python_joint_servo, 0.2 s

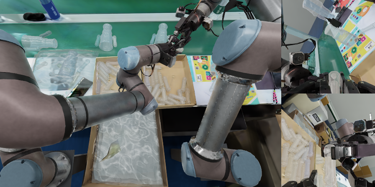R joints 80 -45 58 -33 -57 -56, 548 -203 206, -67 68 -29, 7 45 89, 61. L joints 30 -58 105 -202 -91 -110, 505 -220 215, 45 -79 -42, -50 17 -85, 24. Camera 86 -9 757, 35 -3 -94, -4 -100 2
right.servo_j([1.392, -0.787, 1.016, -0.578, -0.996, -0.979])
right.gripper.move(0.061)
left.servo_j([0.527, -1.012, 1.824, -3.521, -1.586, -1.918])
left.gripper.move(0.024)

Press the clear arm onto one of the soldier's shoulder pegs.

right.servo_j([1.378, -0.760, 0.942, -0.527, -1.009, -0.984])
right.gripper.move(0.087)
left.gripper.move(0.000)
